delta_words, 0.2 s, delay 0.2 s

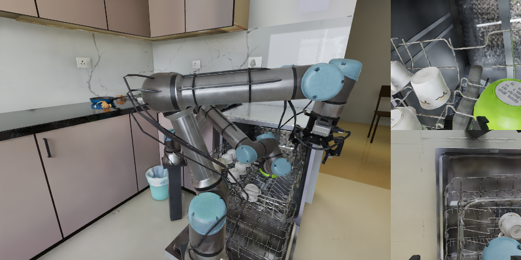R 394 289 595, 0 97 24, -81 -14 57, 87. L 379 527 967, 7 47 88, 94 27 -22, 26. Camera 1115, 0 30 95, 100 0 0

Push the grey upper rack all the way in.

R right 0 L up 12 near 1 tipnear 3 ccw 1 tipleft 1 open 1
